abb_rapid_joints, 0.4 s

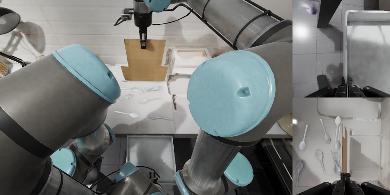R joints 110 -78 75 -92 -92 110, 525 17 340, 9 0 -100, 100 0 9, 3. L joints -40 -75 148 -152 -76 -41, -21 -25 -75, 31 0 -95, 95 0 31, 4. Camera -108 9 750, 61 -1 -80, 0 -100 1
T_ROB_R: MoveAbsJ [109.7,-77.9,75.3,-92.2,-91.7,109.7], vmax, fine, tool0;
T_ROB_R: g_MoveTo 2.8;
T_ROB_L: MoveAbsJ [-39.9,-74.7,148.4,-152.0,-76.5,-40.9], vmax, fine, tool0;
T_ROB_L: g_MoveTo 4.2;

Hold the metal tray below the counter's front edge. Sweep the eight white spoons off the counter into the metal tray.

T_ROB_R: MoveAbsJ [98.2,-76.5,72.2,-87.5,-90.2,98.1], vmax, fine, tool0;
T_ROB_R: g_MoveTo 0.0;
T_ROB_L: g_MoveTo 0.0;
